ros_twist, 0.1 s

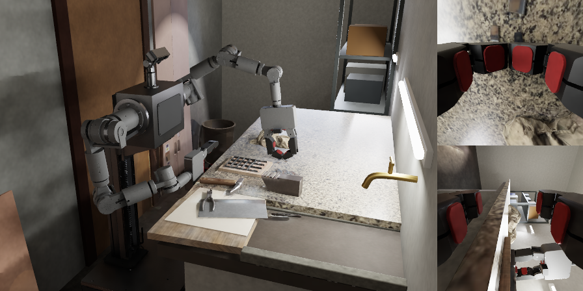R 234 204 12, 7 100 -1, 0 1 100, 106. L 577 305 -9, 16 -1 -99, -98 14 -16, 1. Camera 936 -1679 798, -32 88 -34, 94 34 0

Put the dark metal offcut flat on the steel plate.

right_twist: {linear: {x: 0.000, y: 0.000, z: 0.000}, angular: {x: 0.00, y: 0.00, z: 0.00}}
right_gripper: {position: 0.106}
left_twist: {linear: {x: -0.064, y: 0.000, z: 0.003}, angular: {x: 0.00, y: 0.01, z: -0.45}}
left_gripper: {position: 0.000}
